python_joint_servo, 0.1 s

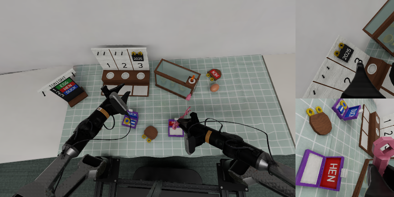R joints 49 57 -16 -51 -9 -18, 177 -74 170, 50 70 -52, 63 13 77, 16. L joints -14 58 -27 48 -16 9, 301 163 257, 84 -47 -27, -49 -44 -75, 36. Camera 0 0 850, 39 10 -91, 2 -100 -9
right.servo_j([0.850, 0.990, -0.287, -0.886, -0.160, -0.317])
right.gripper.move(0.016)
left.servo_j([-0.246, 1.005, -0.464, 0.834, -0.288, 0.159])
left.gripper.move(0.036)

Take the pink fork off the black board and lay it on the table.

right.servo_j([1.006, 1.064, -0.348, -0.641, 0.252, -0.453])
right.gripper.move(0.000)
left.servo_j([-0.240, 0.948, -0.542, 0.695, 0.013, 0.080])
